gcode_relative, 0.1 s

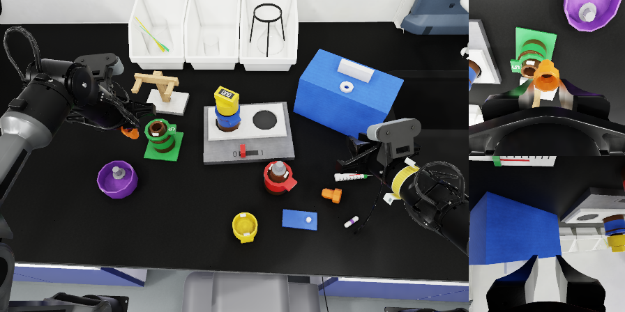R 340 -208 137, 82 31 -48, -30 95 9, 22. L 356 266 169, 34 -1 -94, -8 100 -4, 30. Camera -9 4 697, 48 6 -87, 4 -100 -4

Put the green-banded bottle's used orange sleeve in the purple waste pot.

T1 G91 G1 X0.0 Y0.0 Z0.0 A0.0 B0.0 C0.0 S22.1
T2 G91 G1 X-0.1 Y-0.3 Z-0.2 A0.0 B0.0 C0.0 S0.3
